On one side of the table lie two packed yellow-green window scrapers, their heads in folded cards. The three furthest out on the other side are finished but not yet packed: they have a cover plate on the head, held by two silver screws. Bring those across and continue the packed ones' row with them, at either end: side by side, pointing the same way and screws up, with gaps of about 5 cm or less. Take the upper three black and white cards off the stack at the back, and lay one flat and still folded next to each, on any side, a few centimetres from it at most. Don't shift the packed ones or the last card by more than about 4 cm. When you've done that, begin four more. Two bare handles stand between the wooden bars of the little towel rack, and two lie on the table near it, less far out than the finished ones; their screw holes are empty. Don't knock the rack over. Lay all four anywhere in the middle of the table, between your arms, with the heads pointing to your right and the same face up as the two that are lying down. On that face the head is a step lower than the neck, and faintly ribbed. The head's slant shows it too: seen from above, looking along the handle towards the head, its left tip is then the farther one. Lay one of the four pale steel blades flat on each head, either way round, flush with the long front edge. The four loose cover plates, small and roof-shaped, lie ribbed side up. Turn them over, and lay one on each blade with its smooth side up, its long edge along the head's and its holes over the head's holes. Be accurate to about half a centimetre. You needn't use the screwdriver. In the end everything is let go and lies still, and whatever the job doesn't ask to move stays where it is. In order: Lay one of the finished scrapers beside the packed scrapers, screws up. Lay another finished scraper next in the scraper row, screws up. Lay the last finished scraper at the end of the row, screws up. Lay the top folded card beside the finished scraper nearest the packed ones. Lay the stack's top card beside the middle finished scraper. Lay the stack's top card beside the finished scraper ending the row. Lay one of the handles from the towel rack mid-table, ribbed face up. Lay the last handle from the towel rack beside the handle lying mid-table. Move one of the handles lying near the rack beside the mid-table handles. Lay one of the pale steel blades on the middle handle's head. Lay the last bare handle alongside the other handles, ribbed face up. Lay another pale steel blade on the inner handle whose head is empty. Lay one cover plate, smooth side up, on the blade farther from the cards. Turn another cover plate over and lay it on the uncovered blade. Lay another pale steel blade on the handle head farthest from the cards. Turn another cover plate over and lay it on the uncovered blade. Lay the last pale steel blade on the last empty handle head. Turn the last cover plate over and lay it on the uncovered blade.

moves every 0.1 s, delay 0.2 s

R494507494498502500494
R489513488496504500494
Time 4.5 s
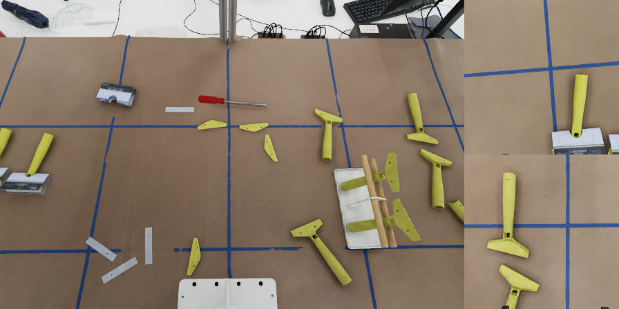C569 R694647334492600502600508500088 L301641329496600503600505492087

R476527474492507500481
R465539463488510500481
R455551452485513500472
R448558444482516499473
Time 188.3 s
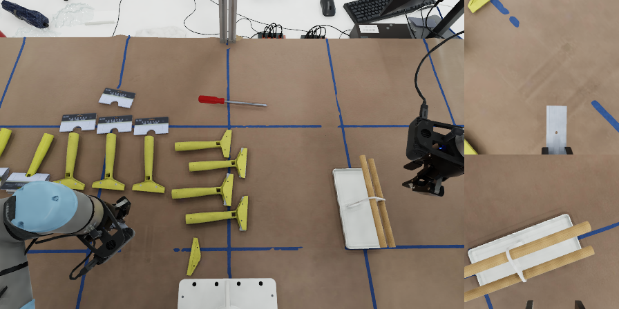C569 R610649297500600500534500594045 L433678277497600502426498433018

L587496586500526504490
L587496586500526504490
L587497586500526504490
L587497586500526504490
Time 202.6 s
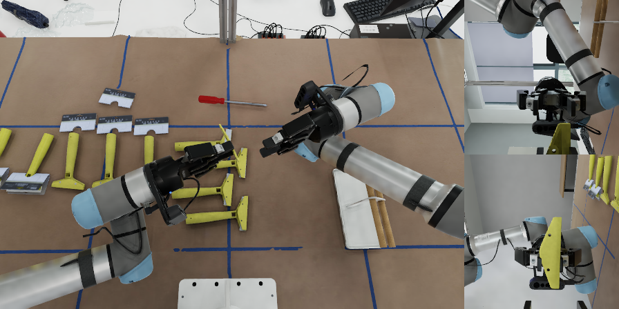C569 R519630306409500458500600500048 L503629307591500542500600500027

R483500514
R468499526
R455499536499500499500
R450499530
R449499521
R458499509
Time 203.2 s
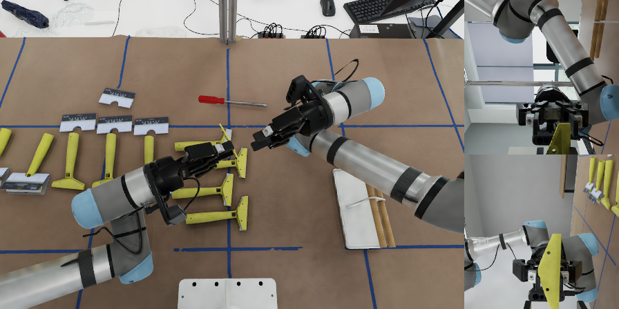C569 R513630312409500458500600500048 L503629307591500542500600500027

R465499500
R474500495
R481500494
R487501495
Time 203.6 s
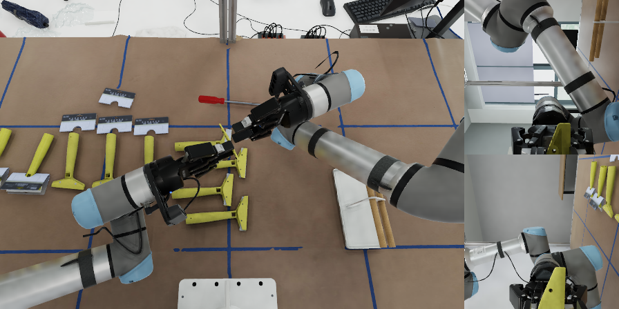C569 R503629315409501458501600500048 L503629307591500542500600500027

R492501496
R495500497500500500493
R496500497500500500493
R497500498500500500490
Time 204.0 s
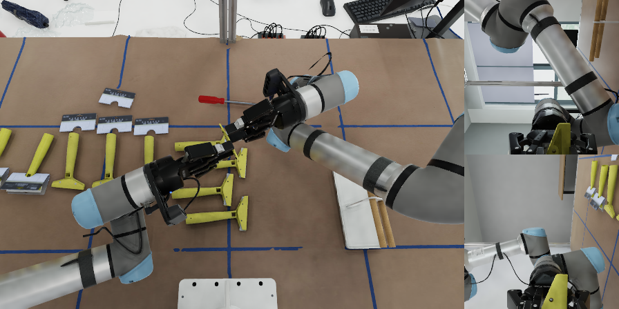C569 R499629315409501458501600500048 L503629307591500542500600500027

R498501498499500500490
R499502498499500500460
R499502498499499500460
R500502498499499500462
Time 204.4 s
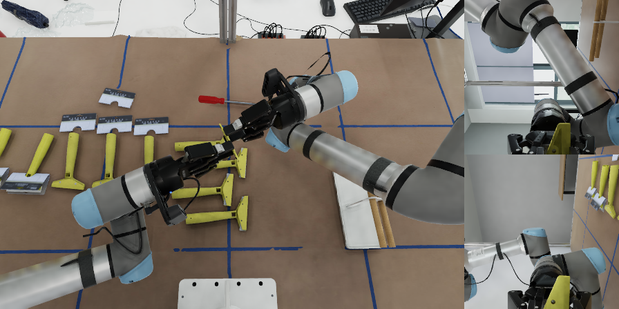C569 R499629314409501458501600500040 L503629307591500542500600500027

R499501498500499500463
R499501498500500500473
R499501498500500500473
R499500498500500500473
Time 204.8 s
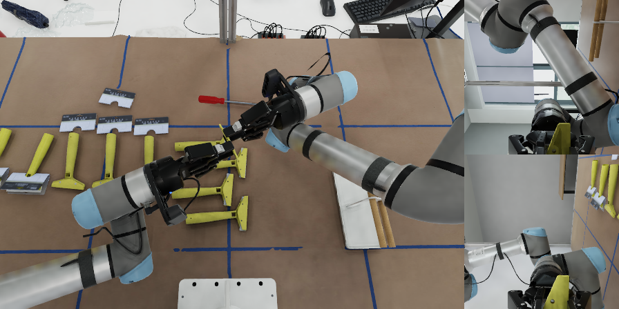C569 R499629314409500458501600499028 L503630307591500542499600500027

R499501498
R499501498
R499501498
R499501498
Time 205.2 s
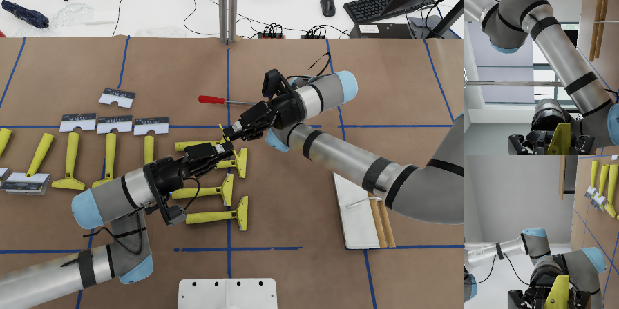C569 R499629314409501458501600499028 L503629307591500542500600500027

R499501498
R499501498
R499501498
R499501498
L500500500500500500517
L501500500500500500517
L501500500500500500517
L501500500500500500517
L491500495500500500516
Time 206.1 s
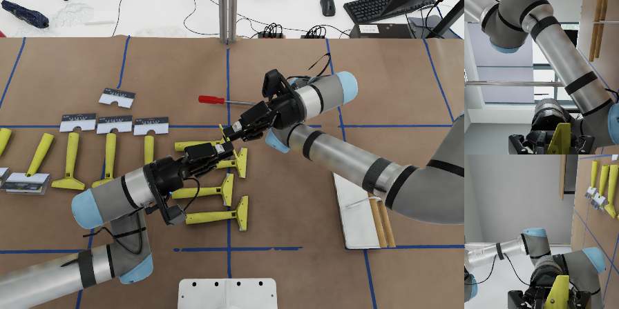C569 R499629314409500458501600499028 L503630307591500542499600500028

L480500491
L460502485495500509500
L443505480491500519500
R505499504 L428511484485500532500
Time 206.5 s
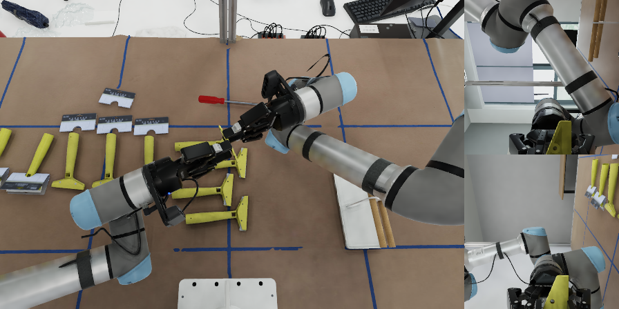C569 R499630314409500458501600499027 L501630306591501542499600500043

R511499506 L417516489481500542500
R519501510501500495490 L410521496478500549500
R526503514502501491490 L405524501475499553500
R526515515503503482490 L402526504474499555500
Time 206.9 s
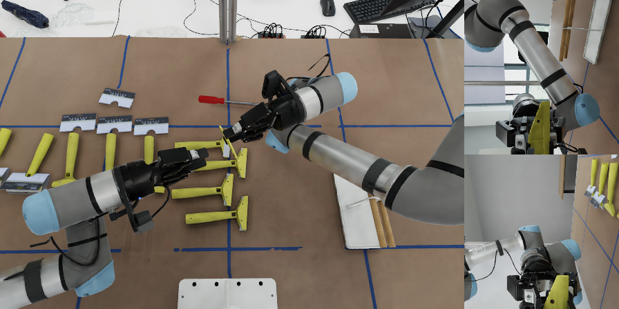C569 R500629314410501457501600499027 L484633302586531540472595488043

R524526515504504474490 L400527506474499556500
R516537512505506467490 L399527506473499556500
R511545510505507463490 L398526506473499556500
R506550507505508460490 L401524505474498554500
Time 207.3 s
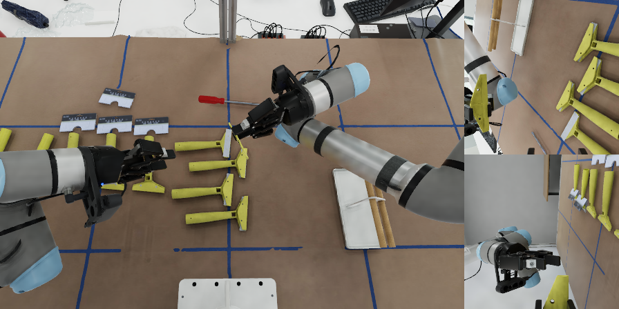C569 R505634318410516460517598502027 L462640304561574529433568470043

R504553505506509459490 L405522505475498553500
R503555504506510458490 L418517504478499545500
R502558503507511457490 L431513503481499538500
R502561502508512455490 L452508501487499526500
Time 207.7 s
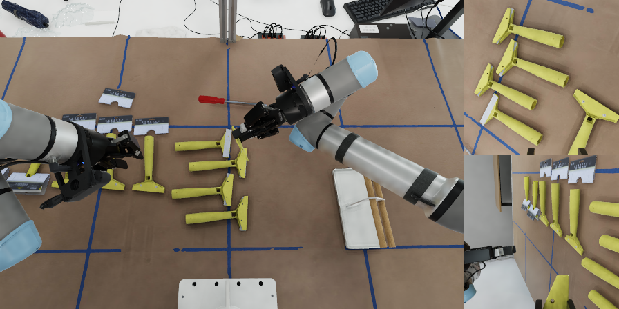C569 R505643320415542466543590504027 L442646305527595514413531460043

R503564502509514453490 L470503500491500516500
R504567502510515451490 L483501500495500509500
R506569501511516450490 L491501500498500504500
R508570501512517449490 L496500500
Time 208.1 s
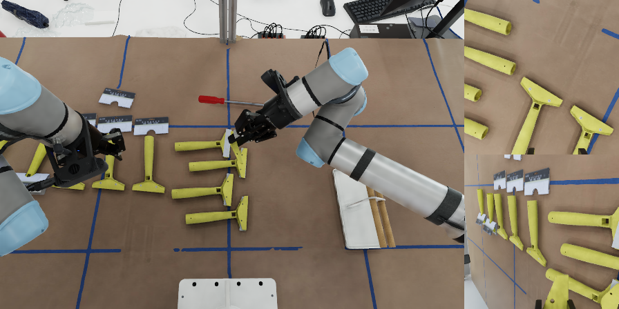C569 R503655322430568478569572503027 L428649306501600501409502458043

R509569500513517450490 L498500501
R510561500513516455490
R508551500512514461490
R506538500510511470490
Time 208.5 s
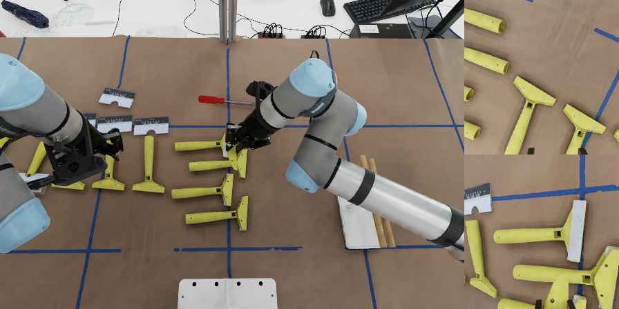C569 R503669323455589491589545497027 L428649305500600500409500458043

R503529500508508477490
R502519500506505485490
R501512500504503490490
R501507500502502495490
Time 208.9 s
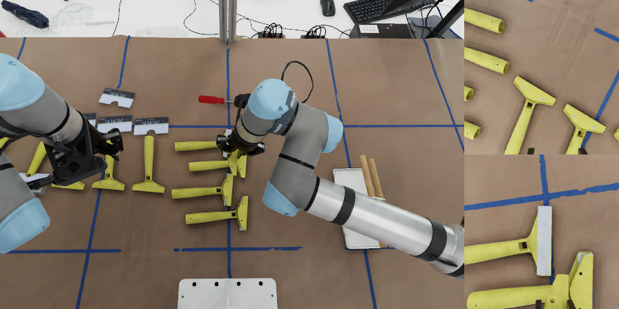C569 R505680323481598503598519490027 L428649306500600500409500458043

R500504500501501497490
R500502500
hold
hold
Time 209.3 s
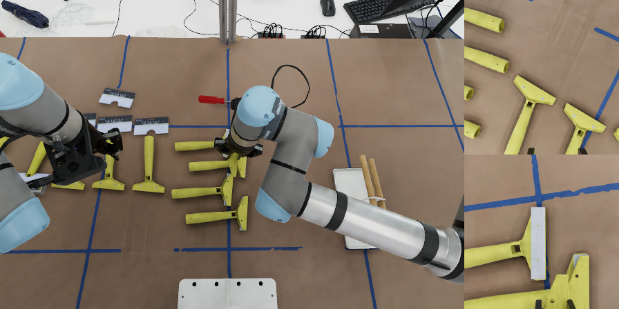C569 R505682323487599506598514489027 L427649306500600500409500458043

hold
hold
R498504510
R495507521
R491511540
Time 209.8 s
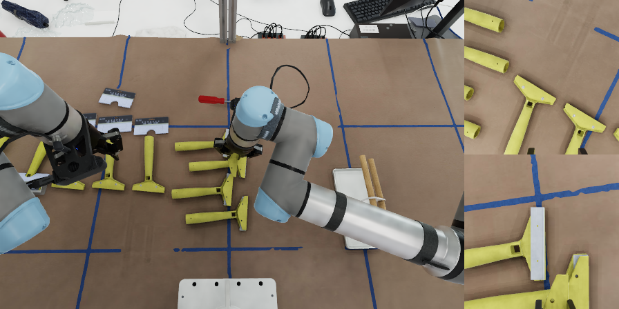C569 R505682323487599506598513489027 L427649306500600500409500458043

R487514558
R487518560
R487521556500501501490
R491522541
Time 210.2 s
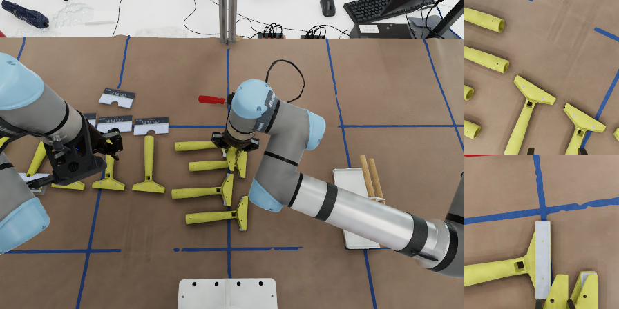C569 R502686332488599506599513489027 L427649306500600500409500458043

R493521528
R496518517
R498514510
R499509506
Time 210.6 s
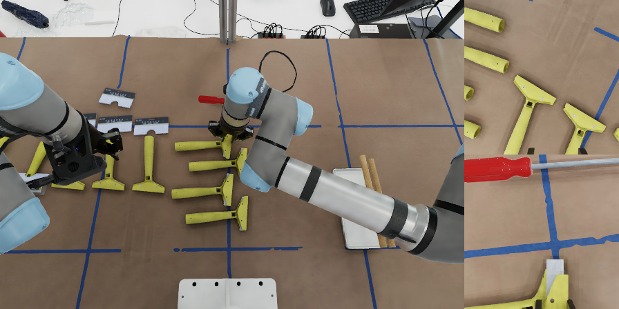C569 R500690341487599506598513488027 L427649306500600500409500458043

R500505504
R500502503
hold
R500499501500500500514
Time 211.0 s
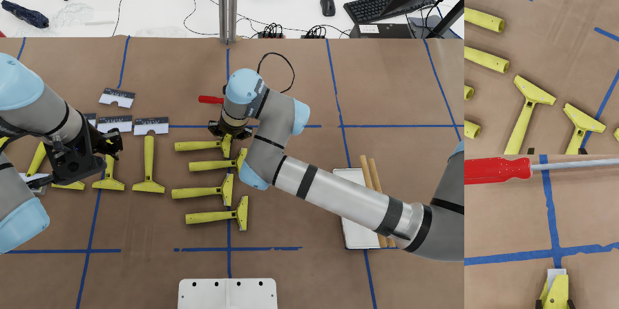C569 R500693342487599506598513488027 L427649306500600500409500458043

R500499501500500500509
R501499501500500500509
R501499501500500500509
R501487501
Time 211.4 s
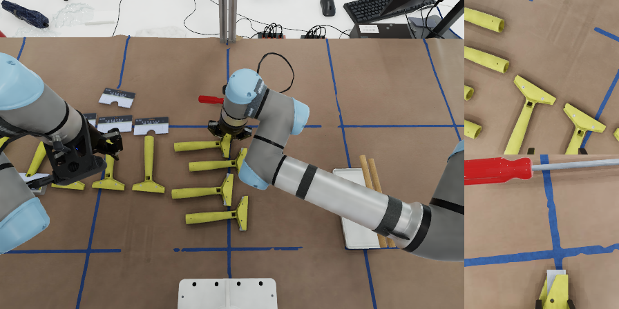C569 R500694342487599506598514488030 L427649306500600500409500458043

R500476501
R510459499500500499500
R521447498499500498500
R549447495499500497500
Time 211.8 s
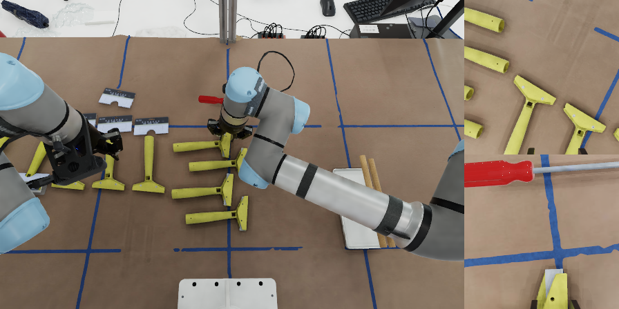C569 R499691343487599506598514488036 L427649306500600500409500458043

R572451492498500496500
R591459490498500495500
R604465488498500495500
R610469488498500495500
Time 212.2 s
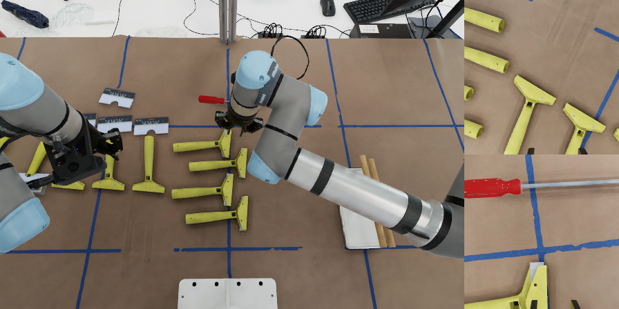C569 R511678342489599505599511488036 L427649306500600500409500458043

R613471487498500495500
R615471487497500495500
R615472486497501495500
R613472486497501495500
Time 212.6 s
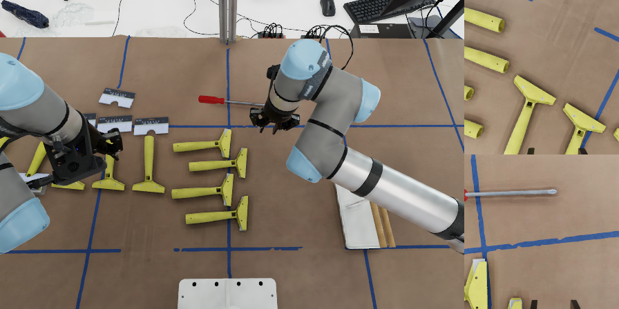C569 R537671340494600503599507488036 L427649306500600500409500458043

R610473487498501495500
R594477488498500496500
R578481490498500496500
R554486492
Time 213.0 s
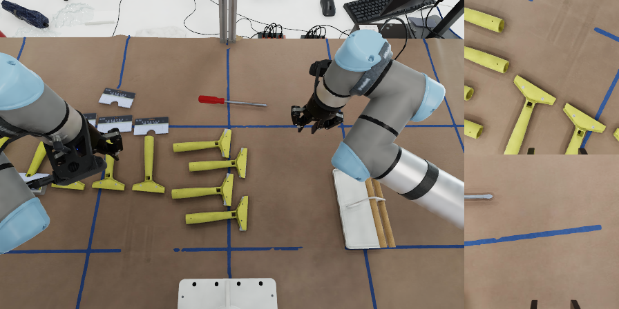C569 R564665337498600501599502487036 L427649306500600500409500458043

R534491495
R519494496
R510497498
R505498498
